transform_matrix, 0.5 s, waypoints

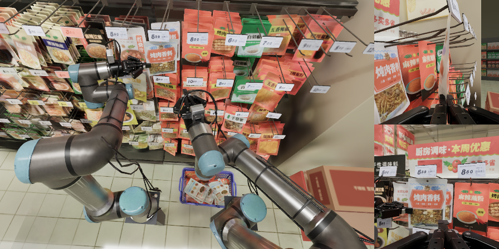R 343 63 1414, 95 31 -5, 31 -95 0, 0. L 545 245 1366, 38 -92 -11, -93 -37 -7, 4. Camera -129 43 1941, 53 1 -85, 5 -100 2
right matrix: 0.046 0.315 0.948 0.343 0.019 -0.949 0.314 0.063 0.999 0.004 -0.049 1.414; gripper: 0.000
left matrix: -0.020 -0.926 0.377 0.545 -0.129 -0.371 -0.920 0.245 0.991 -0.067 -0.112 1.366; gripper: 0.004

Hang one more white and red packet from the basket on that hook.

right matrix: 0.046 0.315 0.948 0.343 0.019 -0.949 0.314 0.062 0.999 0.004 -0.049 1.414
left matrix: 0.022 -0.930 0.368 0.552 -0.122 -0.367 -0.922 0.244 0.992 -0.025 -0.121 1.363; gripper: 0.000
